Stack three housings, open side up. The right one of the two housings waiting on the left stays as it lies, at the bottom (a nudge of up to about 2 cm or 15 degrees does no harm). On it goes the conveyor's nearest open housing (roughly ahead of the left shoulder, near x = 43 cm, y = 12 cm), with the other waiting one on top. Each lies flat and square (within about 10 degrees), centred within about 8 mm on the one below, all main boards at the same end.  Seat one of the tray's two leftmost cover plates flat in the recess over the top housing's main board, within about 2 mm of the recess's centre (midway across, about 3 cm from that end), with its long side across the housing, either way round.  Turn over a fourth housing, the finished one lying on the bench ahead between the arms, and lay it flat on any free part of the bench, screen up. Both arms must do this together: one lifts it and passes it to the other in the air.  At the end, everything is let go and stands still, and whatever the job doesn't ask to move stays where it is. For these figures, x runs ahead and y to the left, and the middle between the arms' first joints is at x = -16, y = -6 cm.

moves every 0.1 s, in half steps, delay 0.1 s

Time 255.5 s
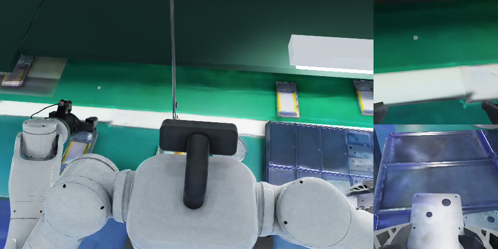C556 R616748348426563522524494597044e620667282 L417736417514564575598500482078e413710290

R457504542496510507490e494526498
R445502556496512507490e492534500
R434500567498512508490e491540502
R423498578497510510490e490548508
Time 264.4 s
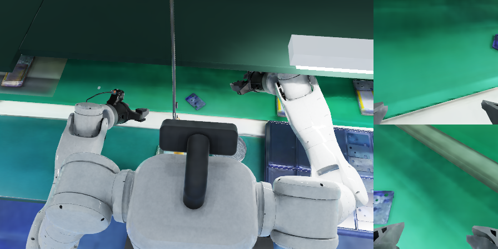C556 R545735452451564560577500564057e594706338 L463753439544562565588483456078e421720318

L656524543498536506500e529494605
L640522534501534513500e528486601
L621518529504532516500e527480592
L597518524503528518500e525476584
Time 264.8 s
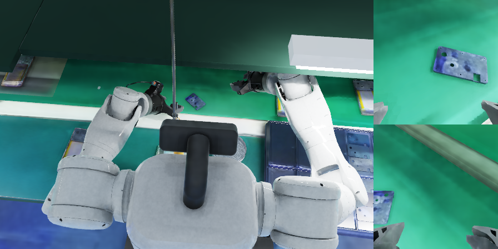C556 R545735452451564560577500564057e594706338 L493757447556564553576487436078e427719338

L573516522503524519500e522474572
L551512518503520518500e517476559
L534510513503514513500e514480541
L516510509502508509500e508488525
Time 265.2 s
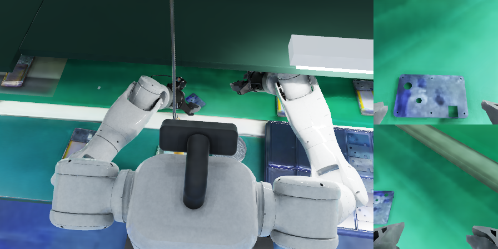C556 R545735452451564560577500564057e594706338 L507759451555569546565498424078e431715351

L507506504e503494511
L499504502
L498504501
L498504501
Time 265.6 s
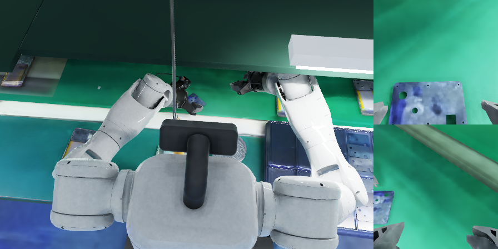C556 R545735452451564560577500564057e594706338 L509760451555570545563500423078e431713354

L498504501
hold
hold
hold
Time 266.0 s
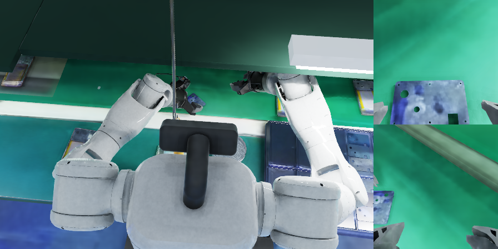C556 R545735452451564560577500564057e594706338 L508760451555571545563500423078e432713354

hold
L503506505e505500504
L510518515500498500500e516498511
L512520518e517498513
L506512508e511498507
hold
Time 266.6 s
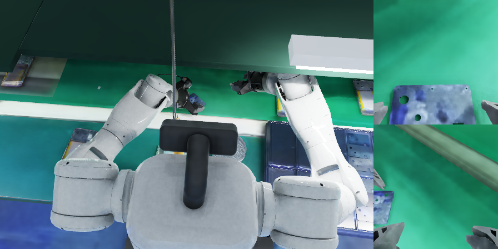C556 R545735452451564560577500564057e594706338 L510763454554571545564500423078e434713356

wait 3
L502502501
L502504501
L500506500
L498506499
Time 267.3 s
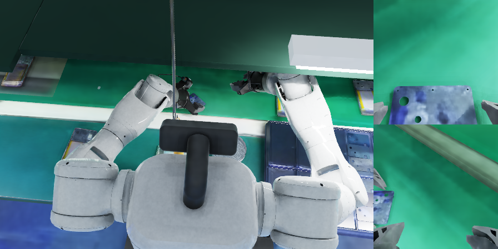C556 R545735452451564560577500564057e594706338 L510763454554571546564500423078e434713356

L500506500
L500506500
L501506498
L500506500
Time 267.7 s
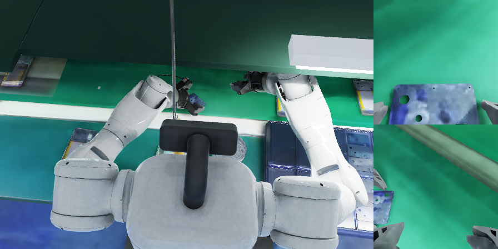C556 R545735452451564560577500564057e594706338 L510764454554571546564500423078e434713356

L501508498
L500500500
hold
hold
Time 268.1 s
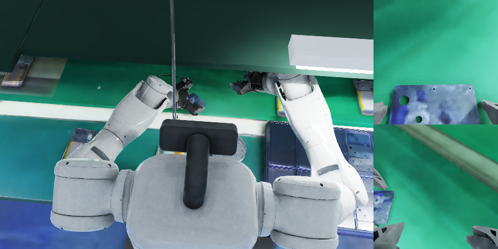C556 R545735452451564560577500564057e594706338 L510764454554570546564500423078e434713356

hold
L500502500500500500481
L500502500500500500481
L500502500500500500489
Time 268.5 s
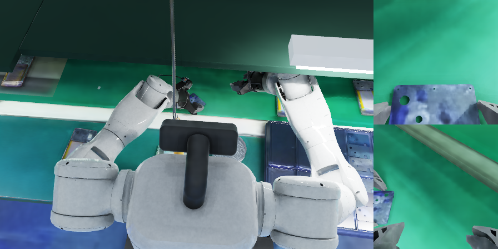C556 R545735452451564560577500564057e594706338 L510764454554570546564500423070e434713356

L500500500500500500491
L500500500500500500491
L500500500500500500491
L495470496
L489440495
L463416484
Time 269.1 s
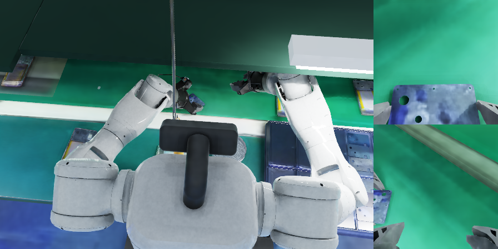C556 R545735452451564560577500564057e594706338 L509762453553572545564500424069e433713356

L440412469
L456446478
L492476492
L505492495
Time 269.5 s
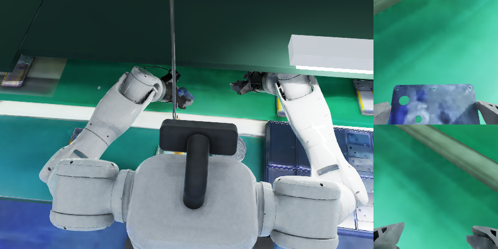C556 R545735452451564560577500564057e594706338 L500750450553571546565500424069e424711353

L505492497
L502494501
hold
hold
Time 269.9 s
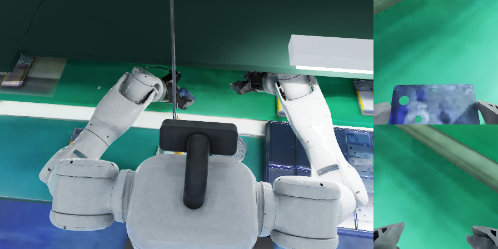C556 R545735452451564560577500564057e594706338 L501750449554571546564500423069e424711352

L500496500e499502496
L501492498502498494490e503508490
L500486494501496490490e506516479
L496482491502496486490e509524467
L487476488502492484490e512530458
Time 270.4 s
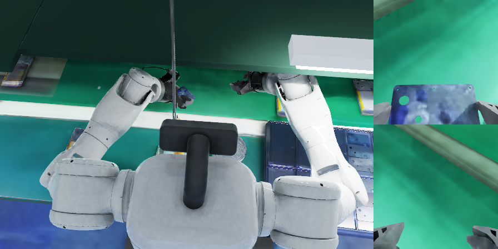C556 R545735452451564560577500564057e594706338 L500748449557568547565498424069e425713349

L470478488503488482490e515534446
L454480485503486482490e517534438
L431486485500480484490e517534430
L408492481500476485490e518532420
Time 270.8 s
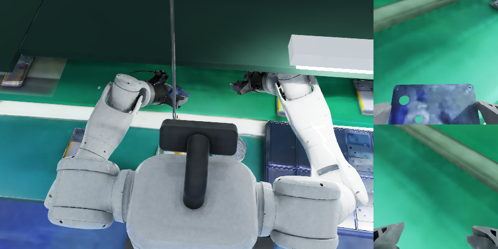C556 R545735452451564560577500564057e594706338 L493743446560560553571492430069e428720338

L387502473501472488490e518528412
L367512464500468494490e518522405
L350522449496468499490e518516403
L339528435495466503490e518508403
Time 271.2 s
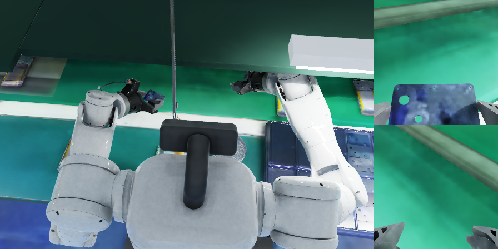C556 R545735452451564560577500564057e594706338 L470744440552556564582487445069e431725321

L334532424494464509490e518502403
L338532410491466512490e517494407
L348528404490470514490e515490415
L360524404489474516490e515486423
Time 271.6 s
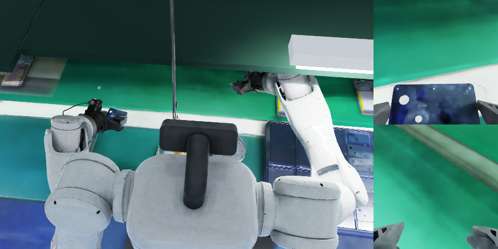C556 R545735452451564560577500564057e594706338 L438749425533562571593490466069e435725303

L380518409489476516490e514484433
L404512420490480514490e513484445
L432506438493486511490e509488459
L459504462496492507490e506492477
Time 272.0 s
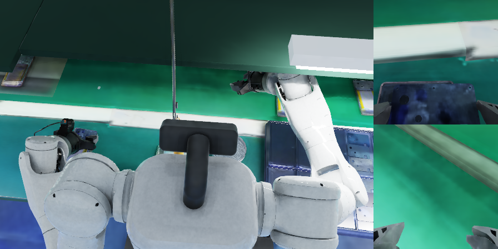C556 R545735452451564560577500564057e594706338 L415752408515569570598498480069e437722291

L484502483e503496490
L497502495
hold
hold
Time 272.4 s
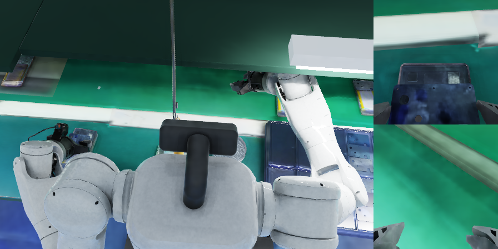C556 R545735452451564560577500564057e594706338 L412753404512571570598500483069e437721289

hold
L502510515e494504513
L510528548500502500490e488512538
L513534558e483514547
L510522532e490508528
L504510509
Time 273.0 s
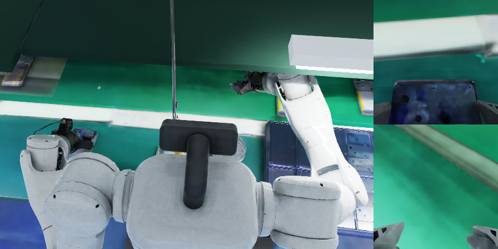C556 R545735452451564560577500564057e594706338 L413756412512570570598501482069e436723294

L499506502
L500506500
L498506499
L498506499
L500504500
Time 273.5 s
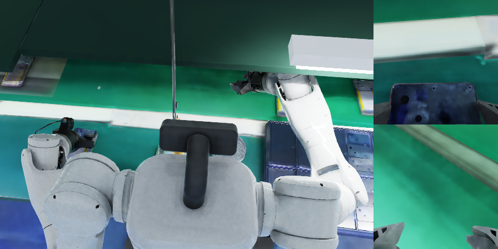C556 R545735452451564560577500564057e594706338 L413757413513570570598501482069e435723295

hold
hold
L500504500
L500506500
L500504500
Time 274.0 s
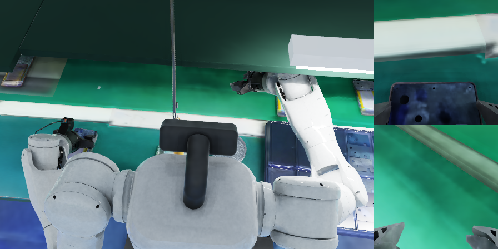C556 R545735452451564560577500564057e594706338 L413757413513571570598501482069e435723295

hold
hold
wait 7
L500500500500500500514
L500500500500500500508
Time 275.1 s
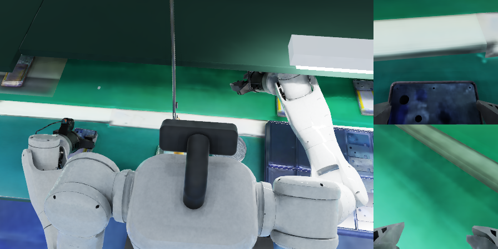C556 R545735452451564560577500564057e594706338 L413758413513570570598501482070e435723295

L500500500500500500505
hold
hold
hold
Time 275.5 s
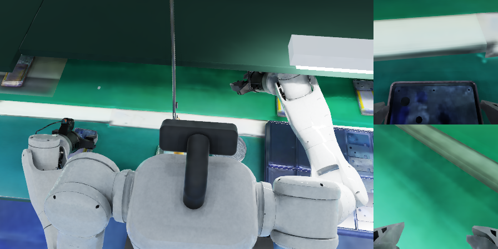C556 R545735452451564560577500564057e594706338 L413758413513570570598501482076e435723294

L499486496
L498472491
L492446462502500501476
L486432436501500502476
L488456453501500504486
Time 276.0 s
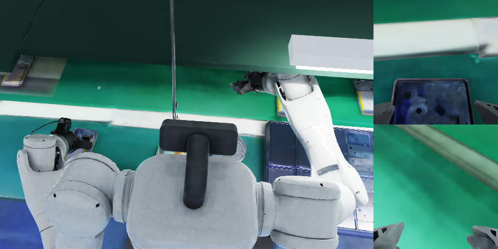C556 R545735452451564560577500564057e594706338 L413752408513571570598499482061e435722292

L496482484
L502494499
L502494501
L502494501
L500494500
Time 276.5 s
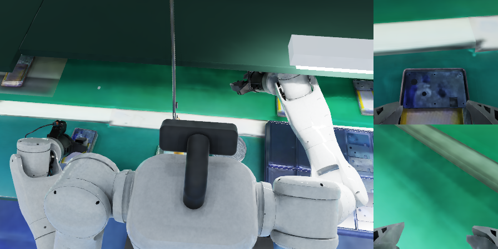C556 R545735452451564560577500564057e594706338 L412748404512571570598501482053e434720288

L500496500
hold
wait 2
L513500506501504498500e496502505
L547502525502514492500e493506517
